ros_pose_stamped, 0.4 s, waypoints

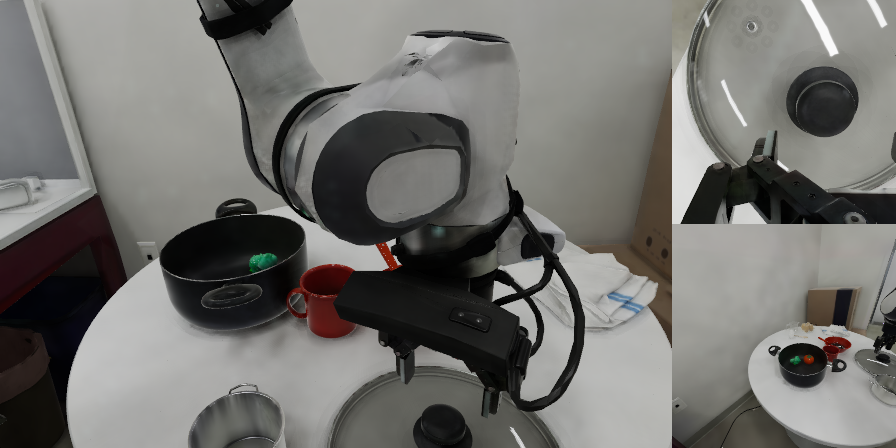R 469 -272 75, 2 -1 -100, 8 100 -1, 79. Camera 133 -361 429, 77 48 -42, 50 -86 -6
pose: {position: {x: 0.4689, y: -0.2719, z: 0.0753}, orientation: {x: 0.038, y: 0.999, z: -0.004, w: 0.010}}
gripper: {position: 0.0785}

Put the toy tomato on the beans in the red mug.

pose: {position: {x: 0.5283, y: -0.1213, z: 0.1215}, orientation: {x: 0.253, y: 0.967, z: -0.026, w: 0.022}}
gripper: {position: 0.0783}
